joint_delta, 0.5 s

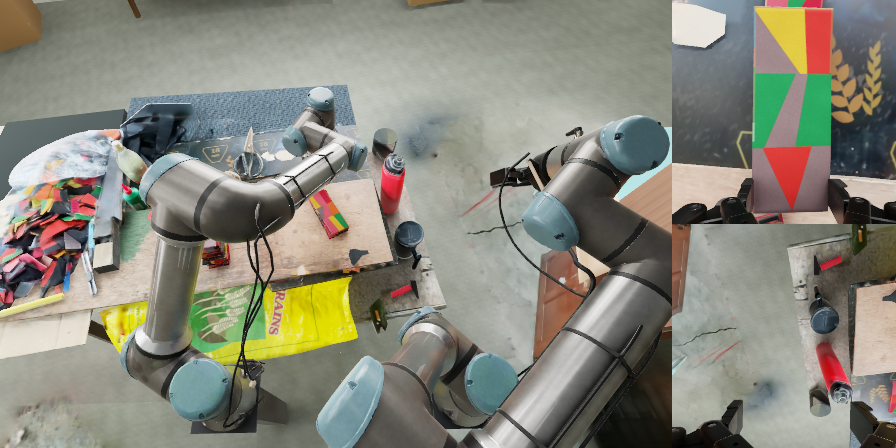R joints 44 -127 111 -94 -71 -41, 371 -366 424, 46 0 -89, 1 100 1, 87. L joints 60 -50 76 -115 -90 137, 694 53 69, 0 0 -100, 23 -97 0, 63. Camera -83 24 1046, 50 -1 -86, -2 -100 0

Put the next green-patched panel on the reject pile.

R500500500500500500501 L536607391502500579466
